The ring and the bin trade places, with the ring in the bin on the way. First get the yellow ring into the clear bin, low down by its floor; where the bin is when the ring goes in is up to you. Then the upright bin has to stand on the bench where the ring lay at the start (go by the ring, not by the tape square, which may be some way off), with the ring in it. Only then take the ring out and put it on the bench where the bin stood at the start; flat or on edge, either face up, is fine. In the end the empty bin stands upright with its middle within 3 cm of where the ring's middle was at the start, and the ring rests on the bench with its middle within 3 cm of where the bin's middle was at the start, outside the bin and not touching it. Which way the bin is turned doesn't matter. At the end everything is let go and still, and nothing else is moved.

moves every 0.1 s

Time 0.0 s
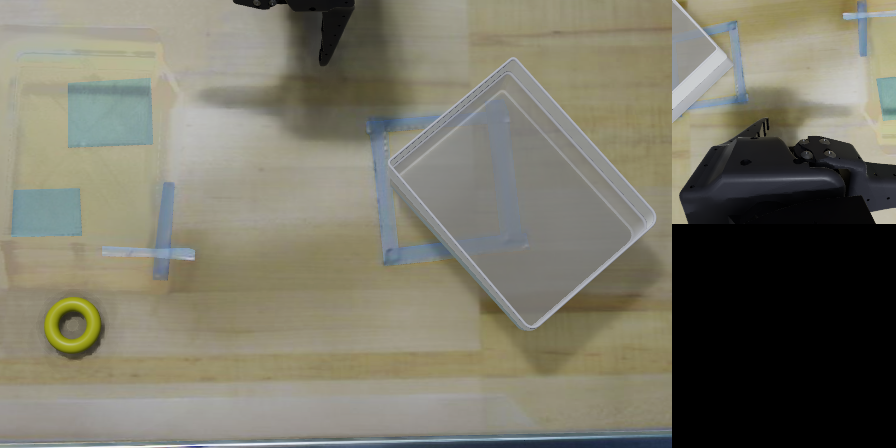C579 R492691315504589455600493495115

R496500495499504500460
R492498489497508500460
R485498480497512501460
R480498473496514502476
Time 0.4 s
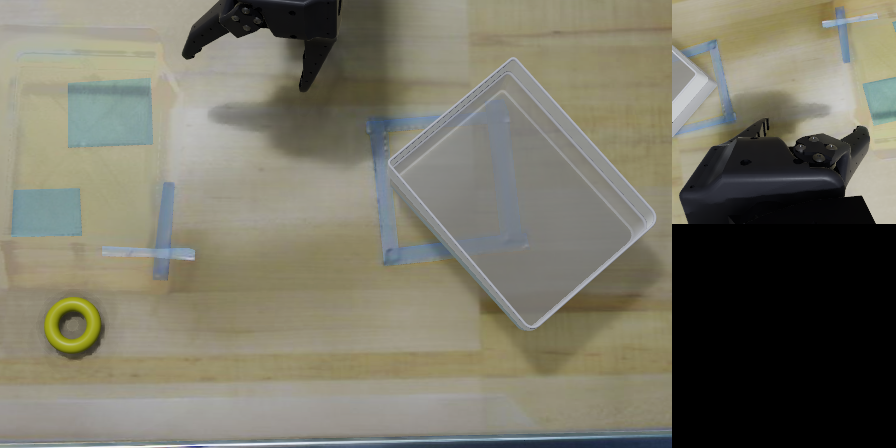C579 R488692309497589454598493481068

R485497480496509501488
R485497480496507502500
R479497472495508503500
R477498471495509502500
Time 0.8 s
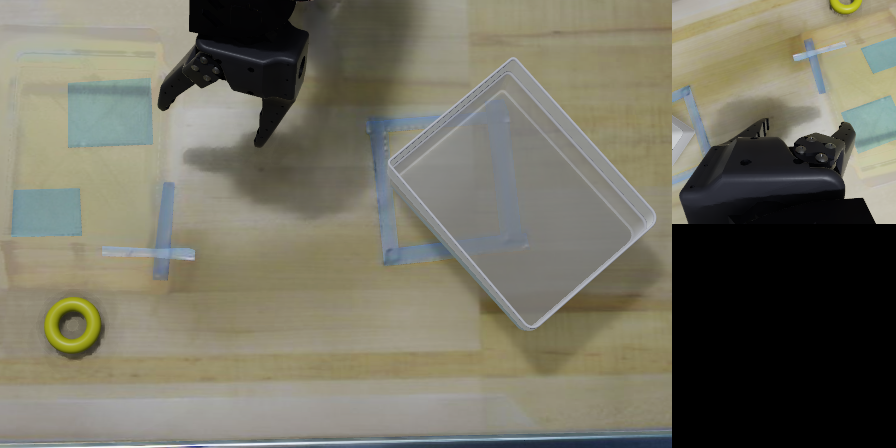C579 R480692300489587452595495469061

R487497482496505501500
R487498482496503502500
R480498472495504503500
R478498470495505503500
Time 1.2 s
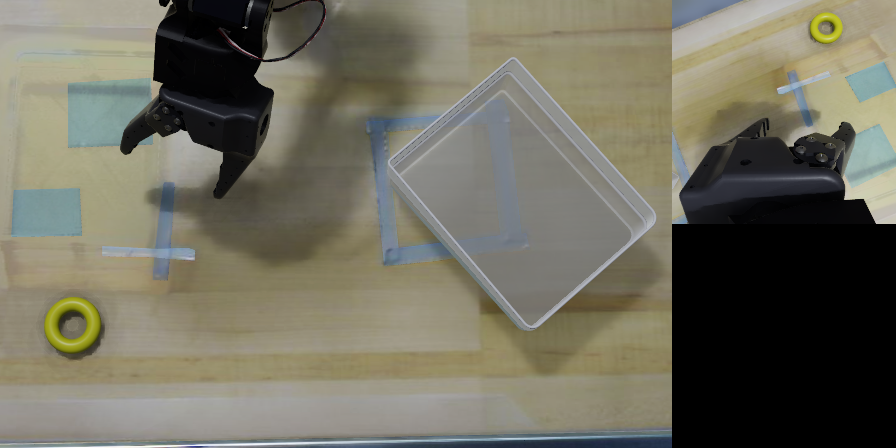C579 R473693291484585450592496462061

R487497481496502502500
R486498481496502503500
R479499473495503503500
R478499472495503504500
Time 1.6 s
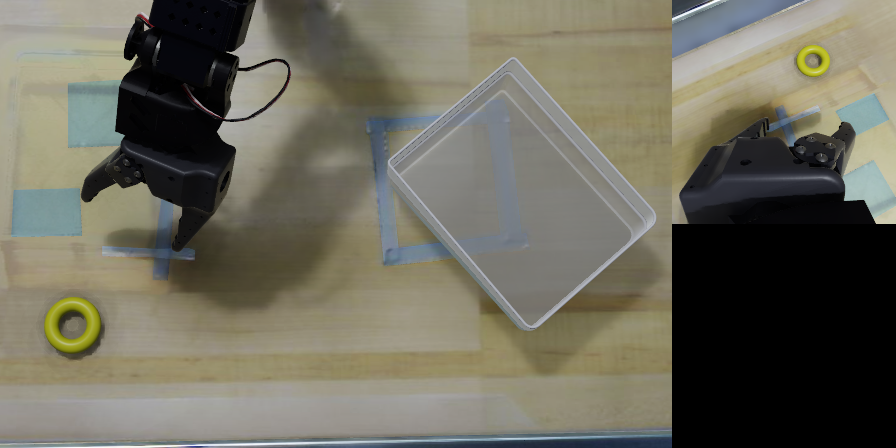C579 R466694283479583449591497458061

R486498481496501503500
R489498484497501502500
R488498483496501502500
R488498485497500503500
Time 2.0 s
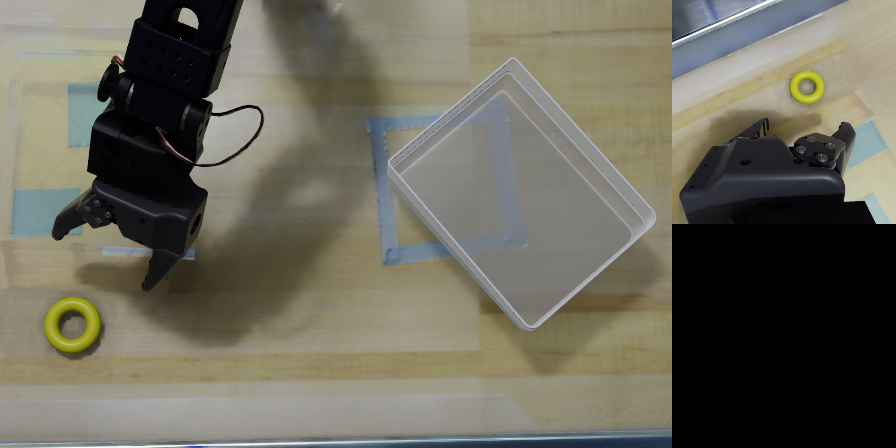C579 R462695277477582447590498457061

R490498487497500503500
R492498489497501502500
R493498491497501501500
R494497491497500502500
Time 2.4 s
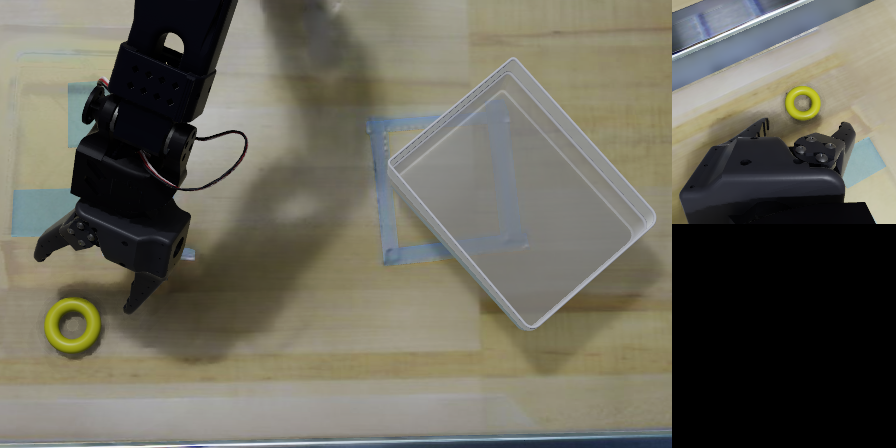C579 R459695273475581446590499457061

R494497491497500502500
R494497492
R494497492
R496497495
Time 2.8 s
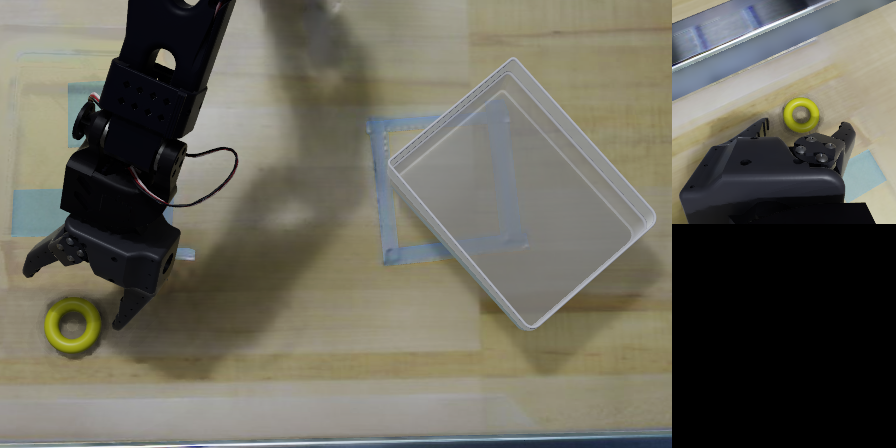C579 R457695271474580445590499456061

R498498497
R498497498
R499497498
R499497498
R498497497
R499498498
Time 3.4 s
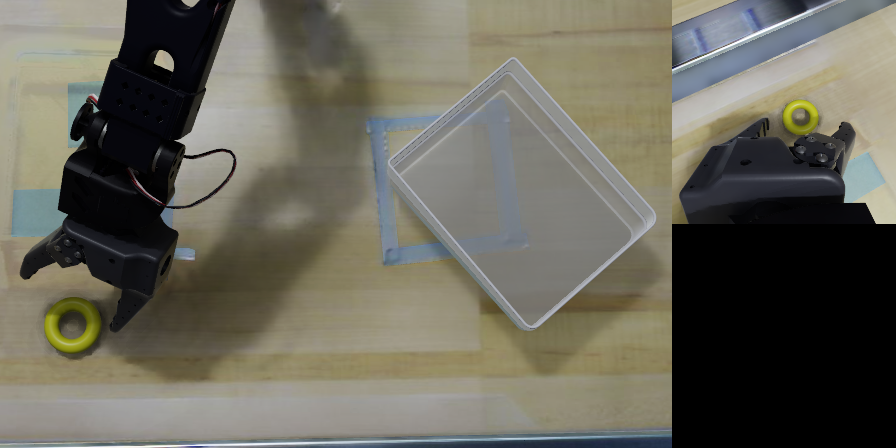C579 R457695271474579445590499456061

R500498499
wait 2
R498505497503501498500
R495510496507501497500
R494517496510501496500
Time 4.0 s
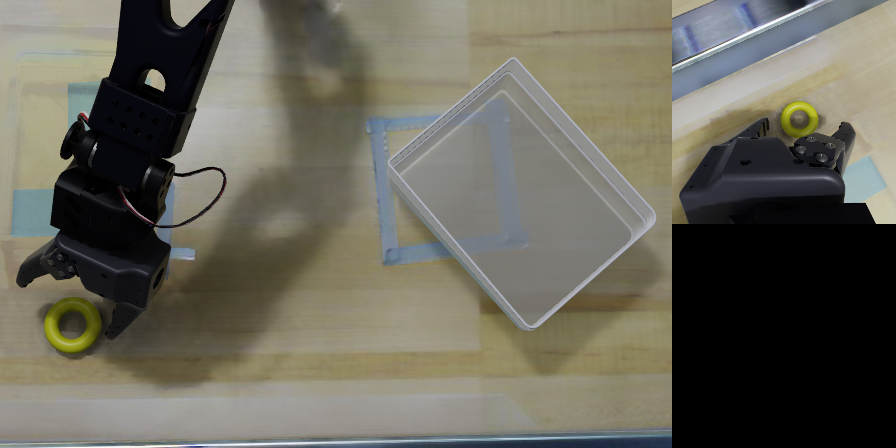C579 R455698269476583450590500456061

R493521495510502495500
R496519498506501497500
R498512500
R500507501500500500460
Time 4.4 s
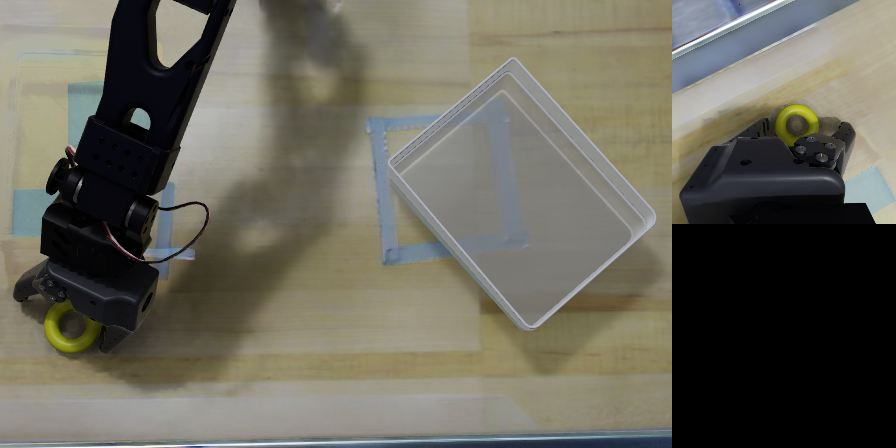C579 R454703268477586455589500454054

R500506503502501499460
R501505503502500499473
R502506503502500499484
R502506503502500499484
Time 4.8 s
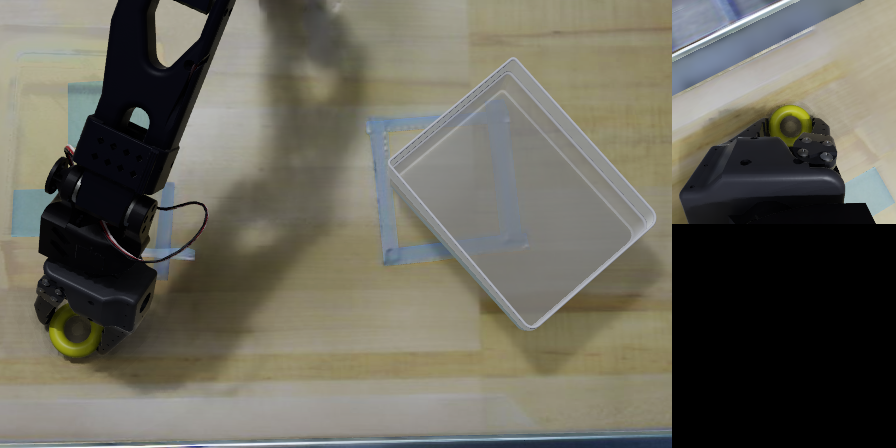C579 R453703268477586454589500454038

R502506503502500499484
R501500502
R501493502
R501482501
R499471498
R498477495497500501490
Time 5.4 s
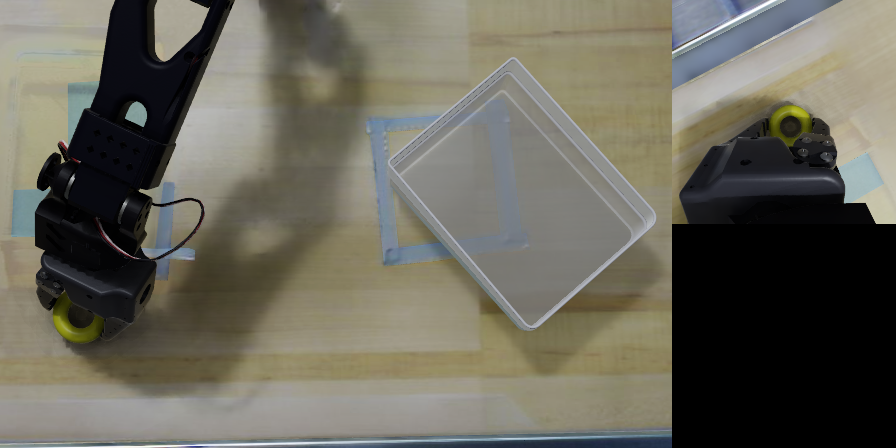C579 R454699270479589460589500454038

R498486494496500502490
R498492497
R498492496497500502490
R498493496497500502490
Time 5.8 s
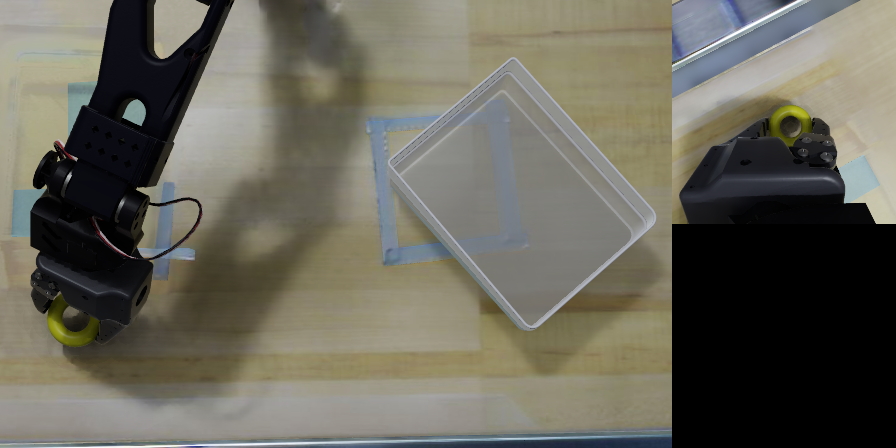C579 R454698269479589459589500454038

R498493497497500501490
R499494498
R499496498
R499497498
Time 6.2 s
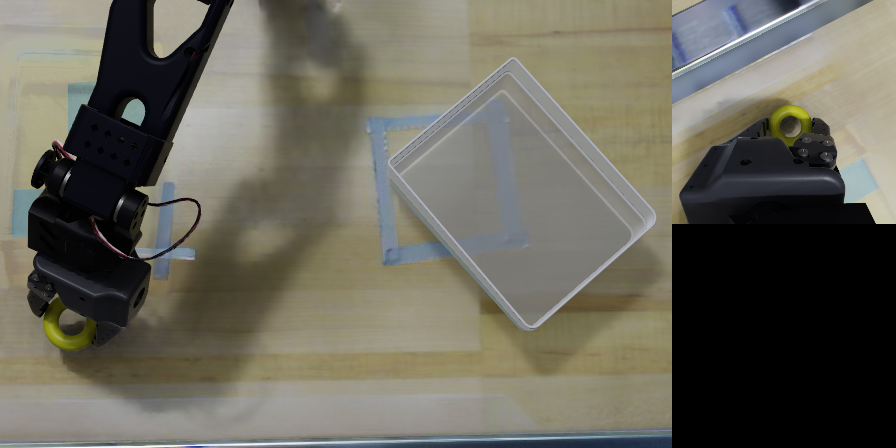C579 R454697268478588458589500454038

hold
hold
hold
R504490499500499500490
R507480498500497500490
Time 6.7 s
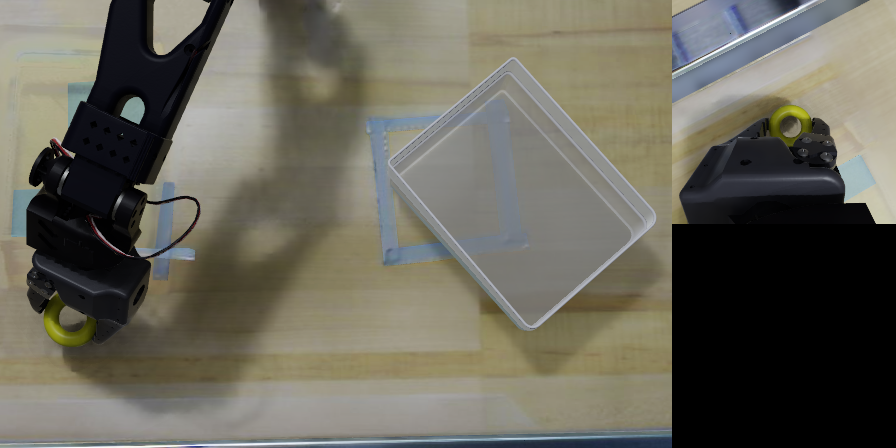C579 R454694269479589459589500454033

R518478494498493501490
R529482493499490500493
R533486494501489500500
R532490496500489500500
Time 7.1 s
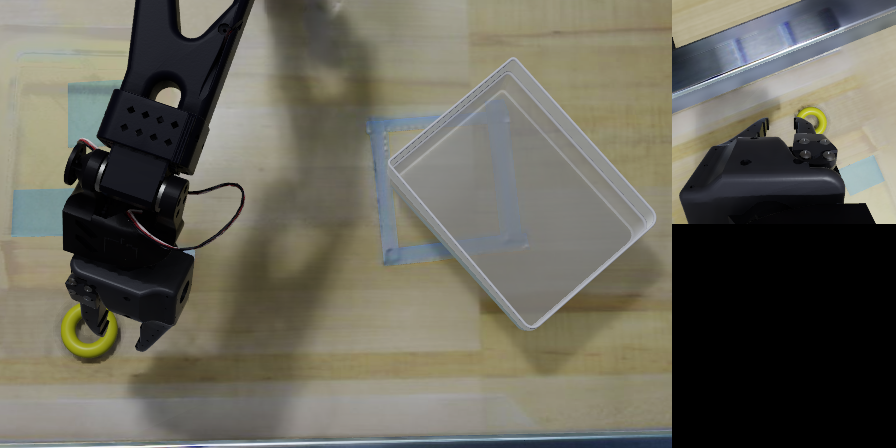C579 R464686266484588455594500466021

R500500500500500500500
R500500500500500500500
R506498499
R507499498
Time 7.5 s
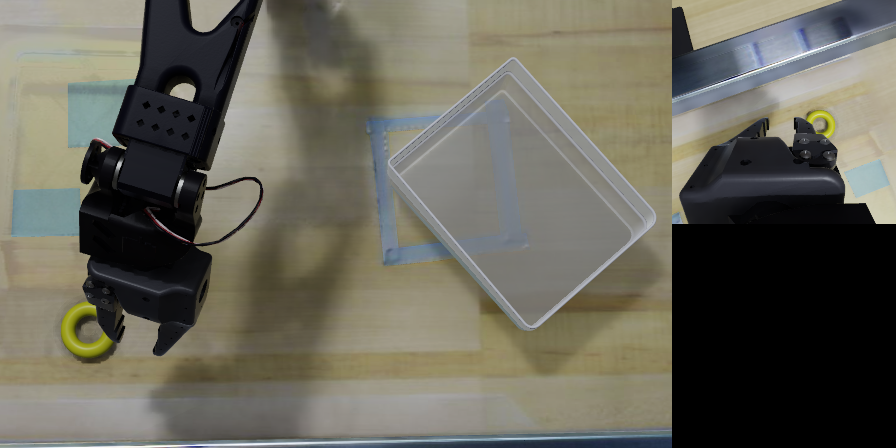C579 R466685266484587453595500467021

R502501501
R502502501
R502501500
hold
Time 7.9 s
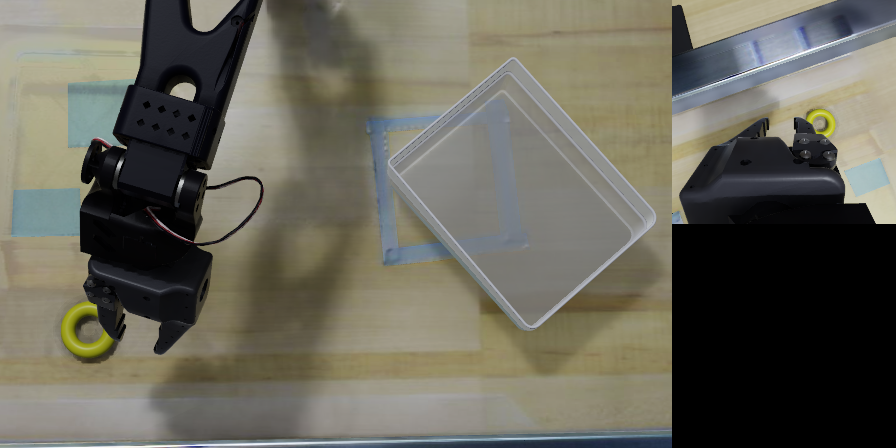C579 R466685266484587454595500467021

hold
R495507503498502501539
R490512505495504501539
R490513506495504501526
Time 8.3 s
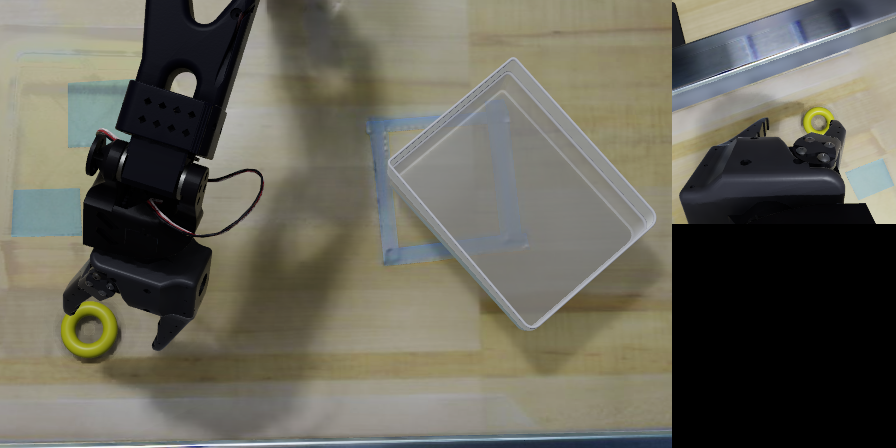C579 R465689267482585451594500466056

R490512506495504501508
R492510505496503501500
R493507503497503501500
R494506502497503501500
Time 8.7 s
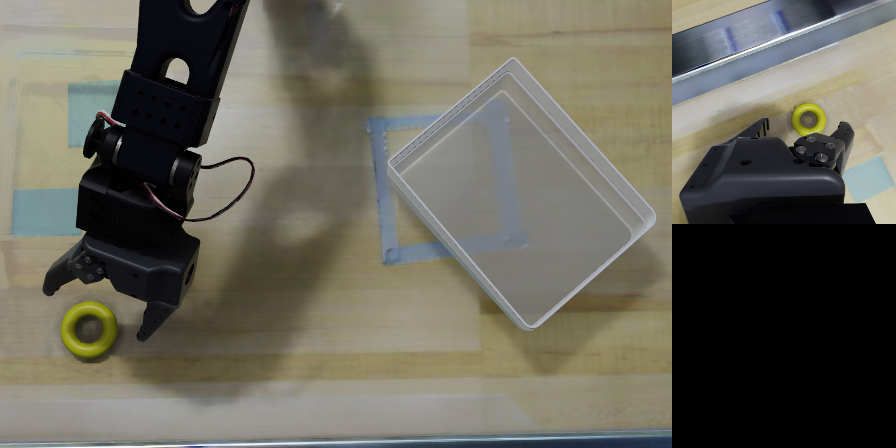C579 R462693269479582447593500462060

R495505502498502501500
R495505503498502501500
R495505502497503500500
R495505502498503500500
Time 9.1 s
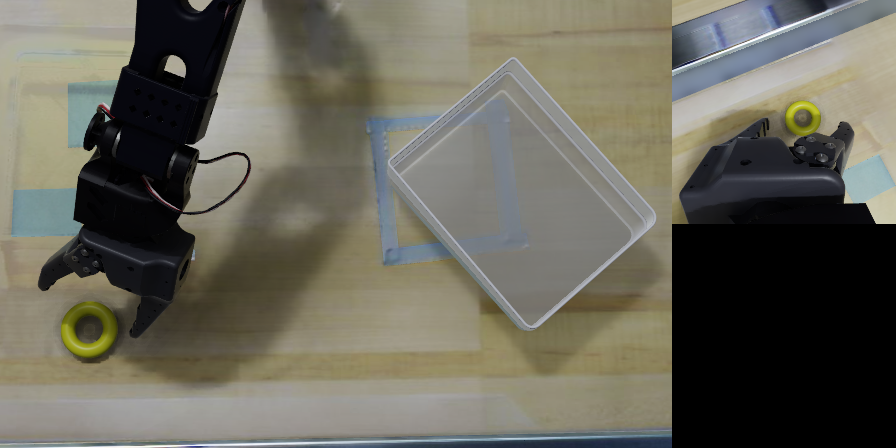C579 R460695269477580445592500461060

R496502501
R498501501
hold
hold
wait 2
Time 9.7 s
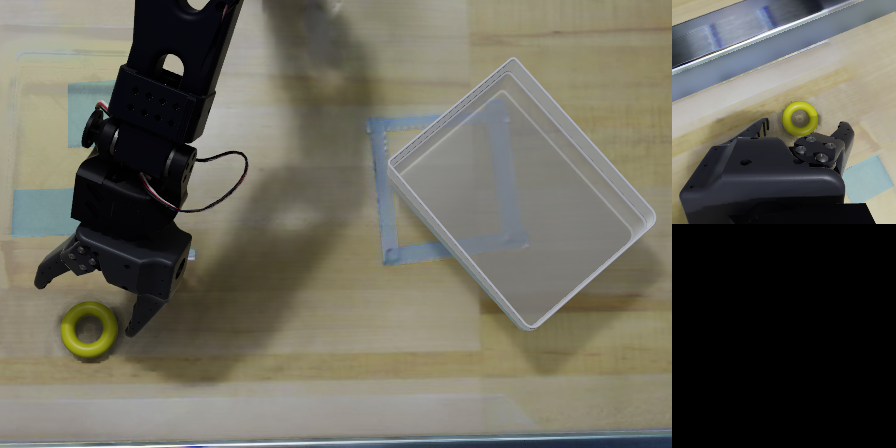C579 R459695270476580445592500460060

hold
hold
R498505498503500499500
R495510496506501498500
R495518495509501496500
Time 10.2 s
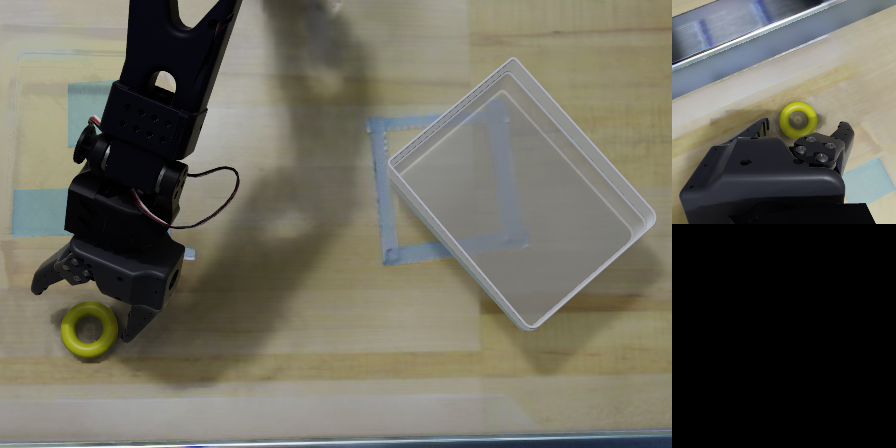C579 R458698269477583449591500459060

R495522494510501496500
R497519498506501498500
R498513500
R499509502501500500460
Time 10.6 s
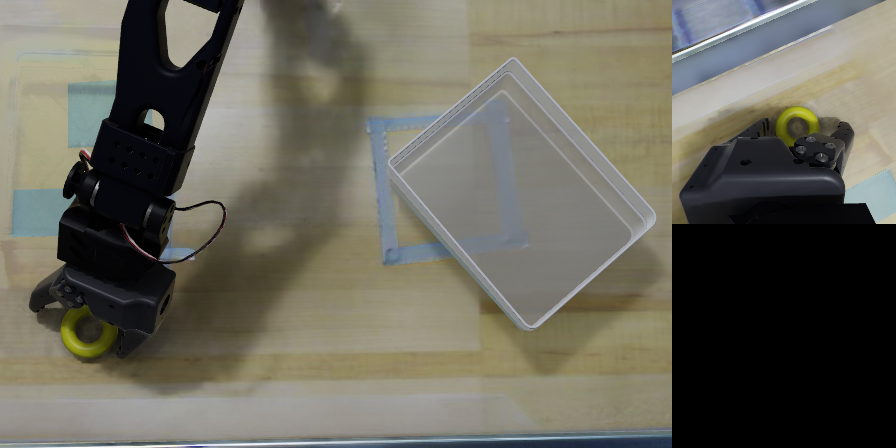C579 R457703267478586453591500458054

R501507504503500499460
R501507504503500499473
R502508504503500499484
R502508504503500498484
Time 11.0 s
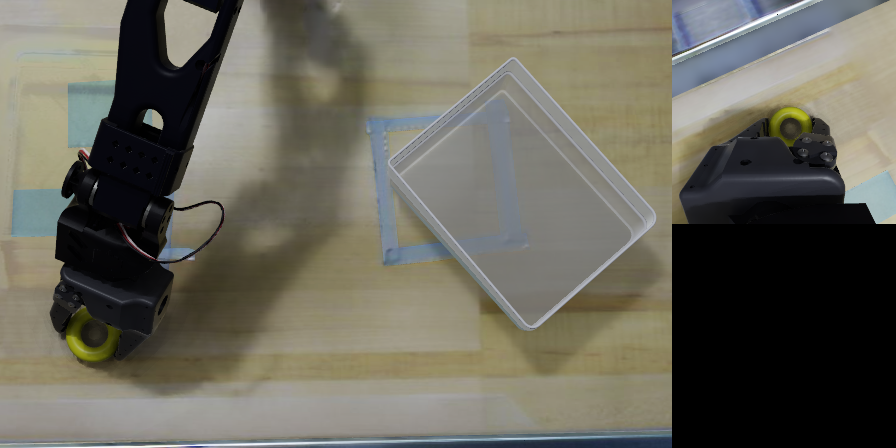C579 R456703266478585452591500458038

R502508504504500498484
R502501503503500499490
R501493503
R501482502
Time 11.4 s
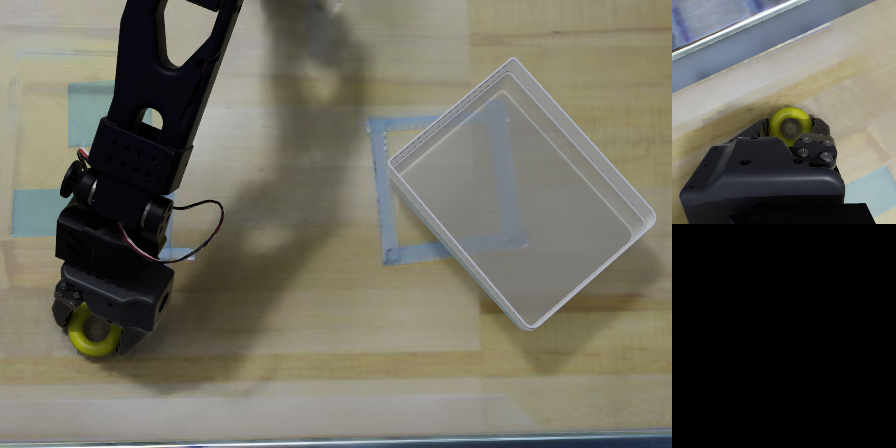C579 R457703268480588457591500458038

R499470498
R498475495497500501490
R497484494495500502490
R498491496496500501490
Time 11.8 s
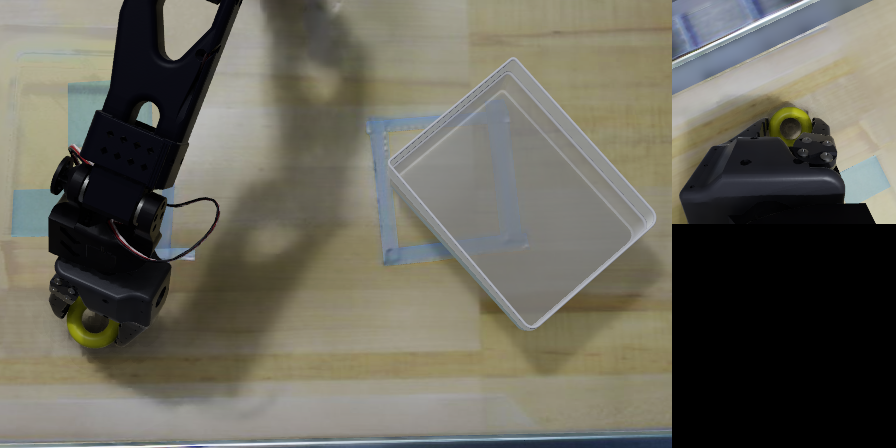C579 R457699269481589459591500458038

R498491496496500501490
R498492496497500501490
R498492496497500501490
R499493497
R499496499
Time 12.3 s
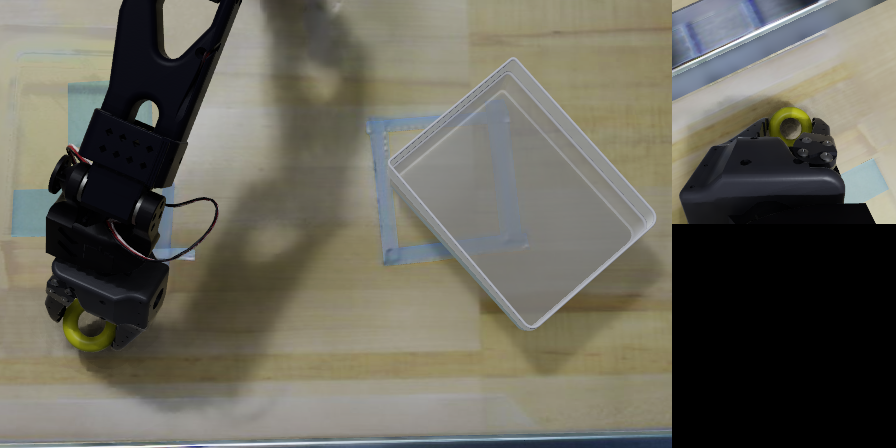C579 R457697268480588457591500458038

R500498499
hold
hold
R504489499
R507479498499498500490
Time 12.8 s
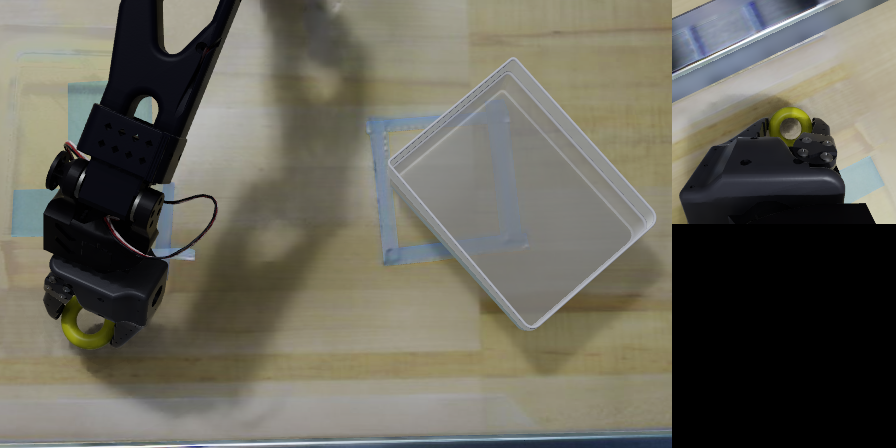C579 R457694268480588457590500457038

R518478495499493501490
R528483495500490500490
R530485494500490500490
R530489497500489500490
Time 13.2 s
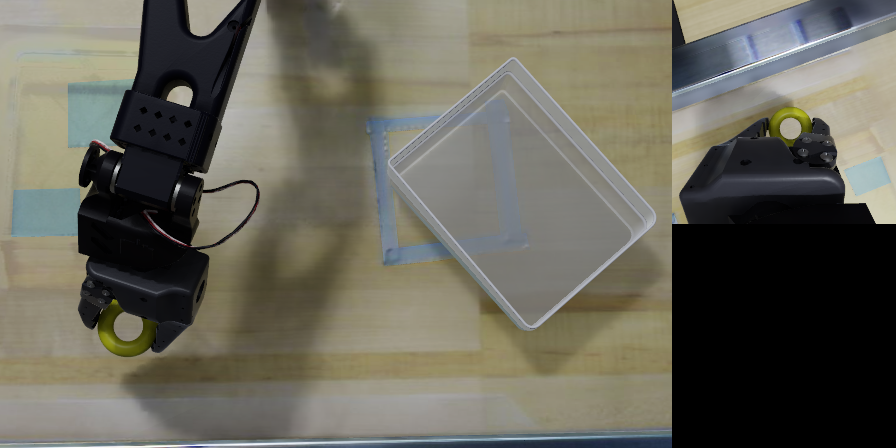C579 R467686266485588454595500468038

R535492498500487500490
R535495500501488500490
R535498502501488500490
R536498504501487500490
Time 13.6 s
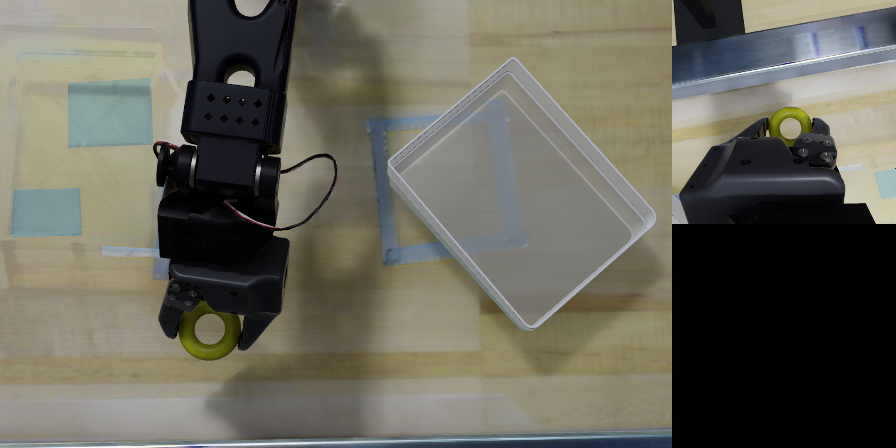C579 R481684266493588452599500486038

R533499504501488500490
R532499506500488500490
R534501509500487500490
R531501508500488500490
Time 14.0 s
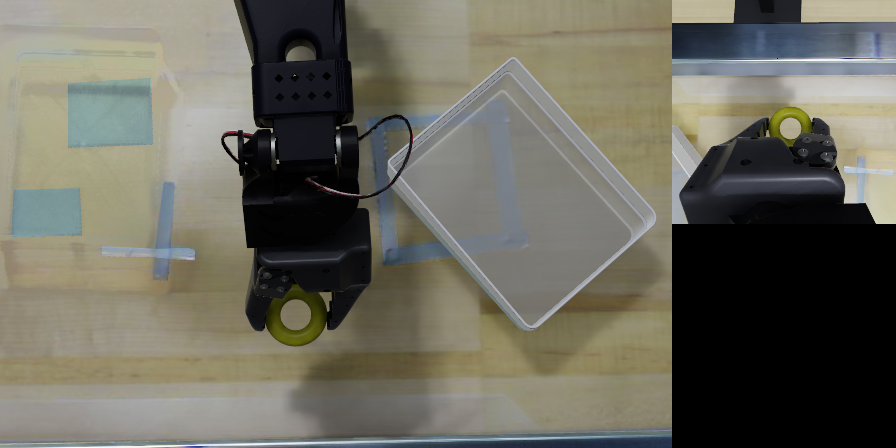C579 R495683268502588452600500503038

R531501510501488500490
R532500512500487500490
R528501511500488500490
R527502513500488500490
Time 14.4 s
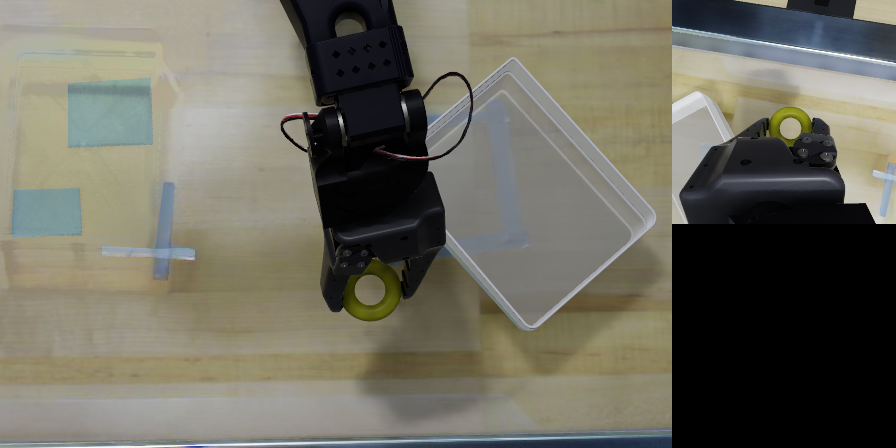C579 R507683273510588454598499521038

R531501516500486500490
R526501515500488500490
R524502516500488500490
R528503520500486500490
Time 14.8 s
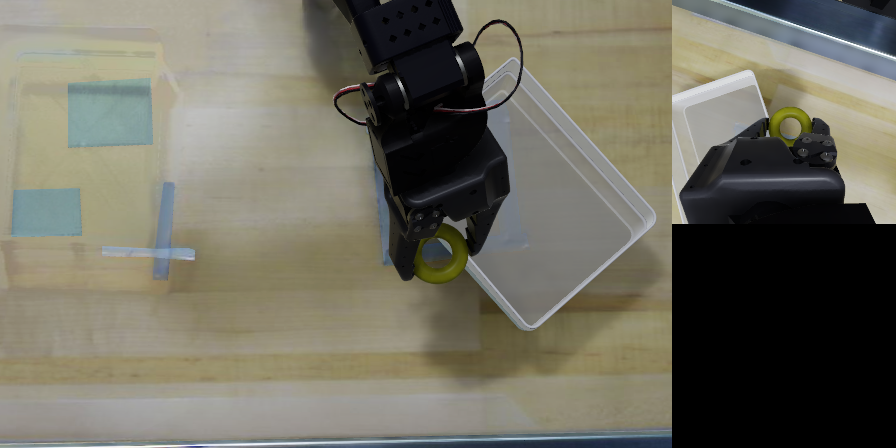C579 R518683280519588457592499538038

R523503518500488500490
R519509518500489500490
R521515522500487500490
R519515521501488500490
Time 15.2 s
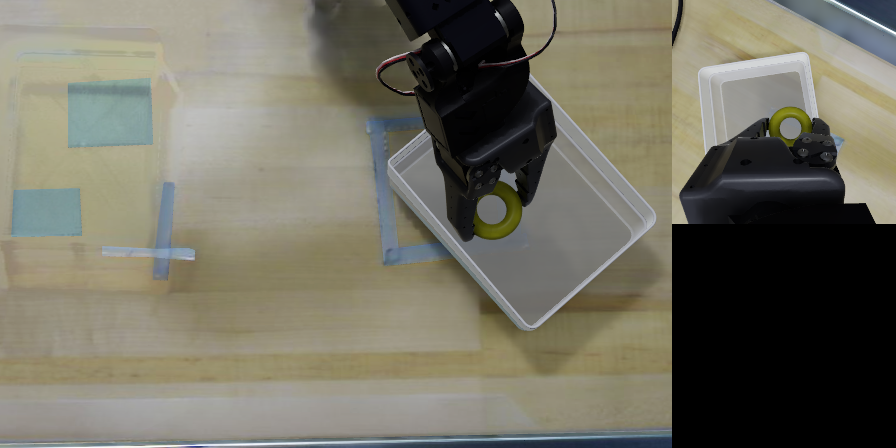C579 R527687288526588460584499554038

R512520514500492500490
R508524509500495500490
R505523508501496501490
R504520507501496501490
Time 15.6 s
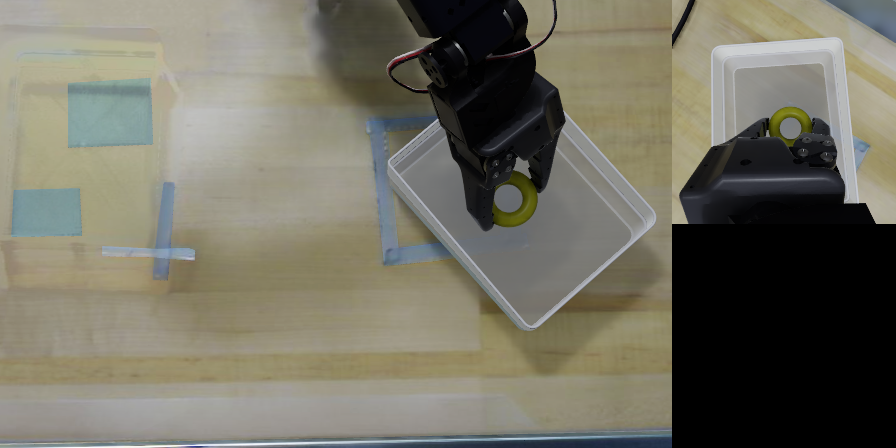C579 R530695290530587461580499559038

R503515506
R502513504
R501512503
R500511503
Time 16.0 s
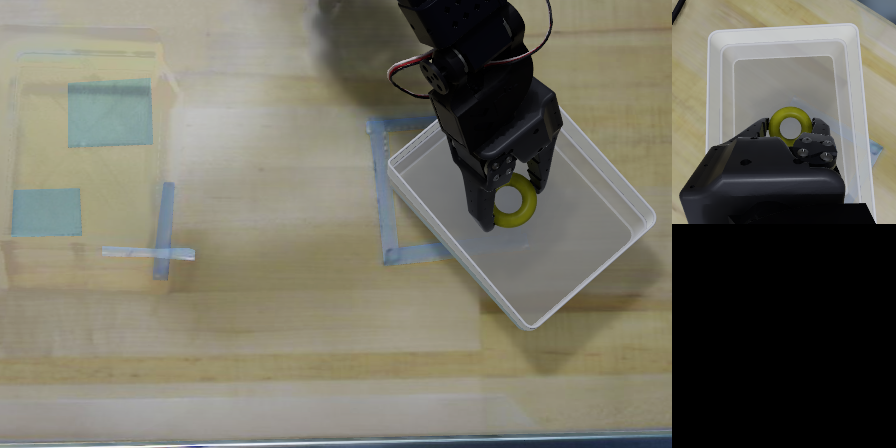C579 R531699291531587461580499561038

R500510502
R500509502
R500509503
R500509503
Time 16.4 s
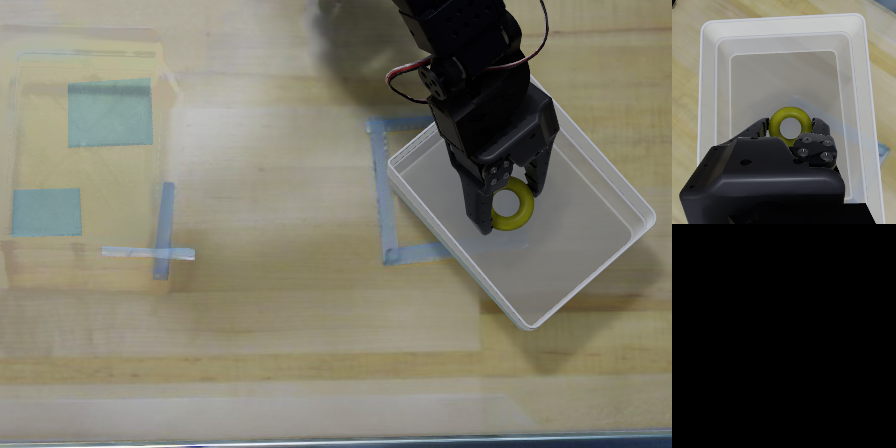C579 R531702291531587461579499561038

R500507503
R500504503
R500504503
R500504503
R500504503
R500504503
R499504503
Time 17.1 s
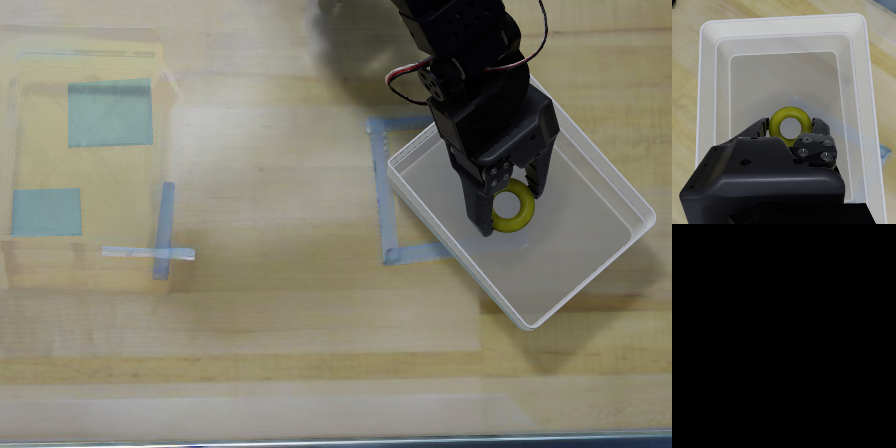C579 R531702291531586460579499561038

R500503503
R500503502
R499503502
R500502502
R499502502
R499502501
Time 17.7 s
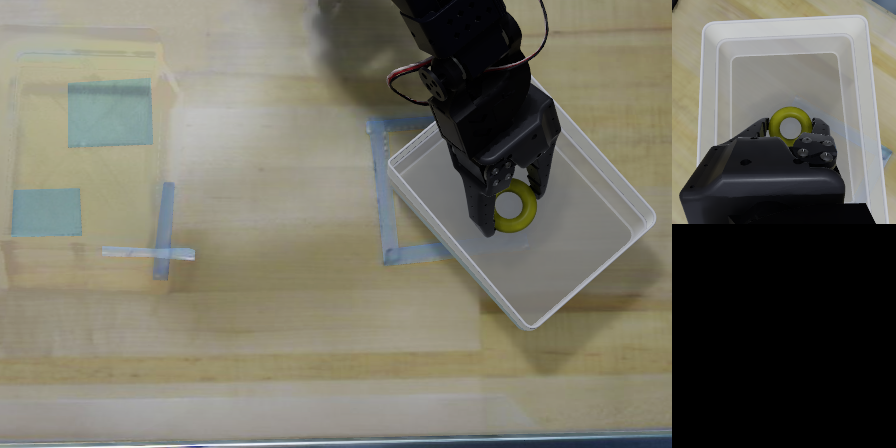C579 R531702291532586460579499561038

hold
hold
R500500502501499501516
R502499503501499500516
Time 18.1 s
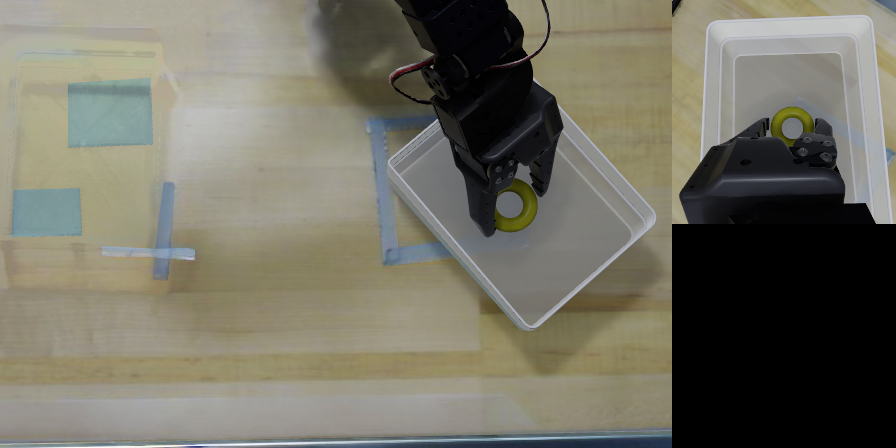C579 R532702292532586461578499562045

R501488501501500500512
R498477499
R504459498499502498480
R509444497498502496480
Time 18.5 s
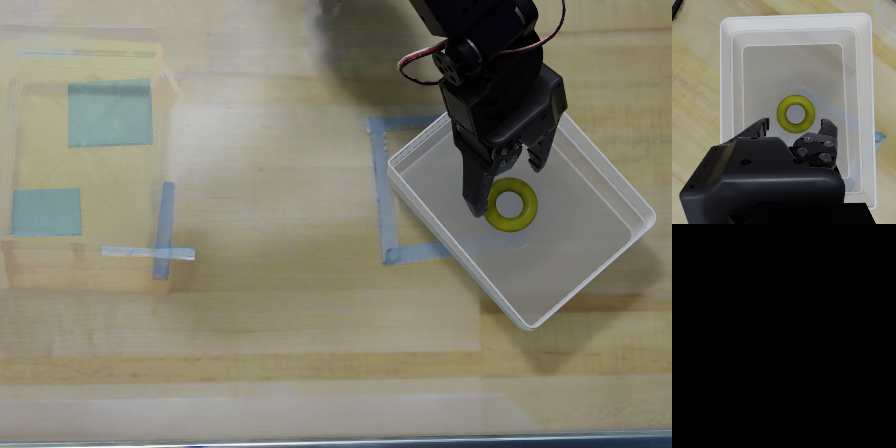C579 R531695295526591469578499562040

R514459501498500495488
R515480505499499495500
R513488506500498497500
R511489503499499497500
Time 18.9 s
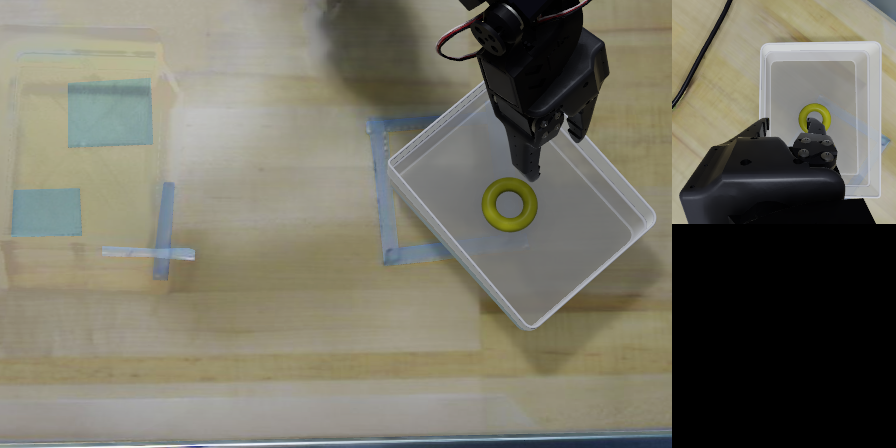C579 R536688298529591471576496565033

R509491502499500496500
R507491501498500496500
R507490500498500497500
R507490500499500497500
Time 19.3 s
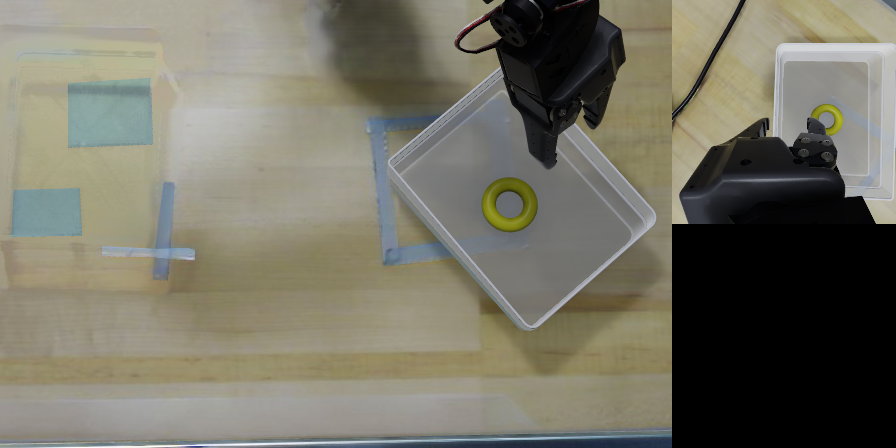C579 R539688300530592474575495566033

R507490501498500497500
R506490500498500496500
R504491498498501496500
R502492497498501497500
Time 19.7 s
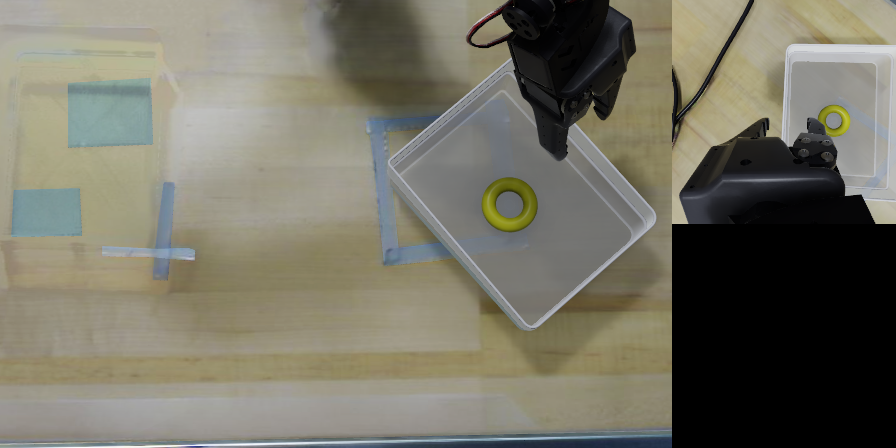C579 R540688301530592475574494567033

R502491496498501497500
R502491496498501496500
R502492496497501496500
R502492496497501496500
R501494497498501498500
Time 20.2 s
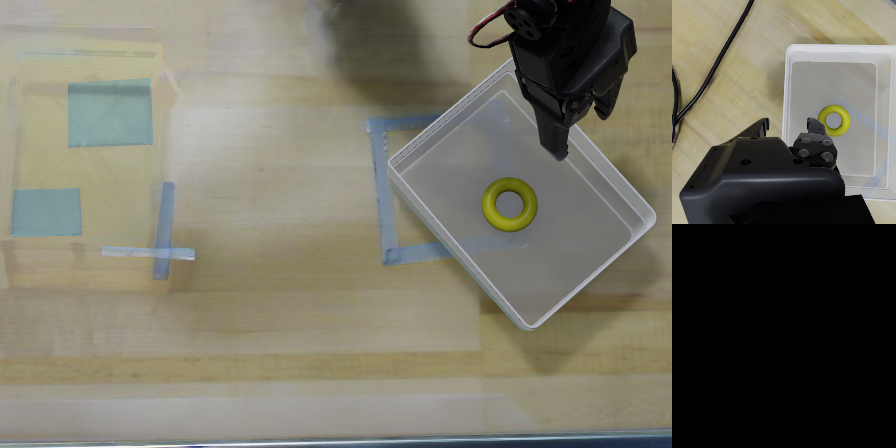C579 R540687301530592475574494567033

R501495498
R501496498
R500498499
hold
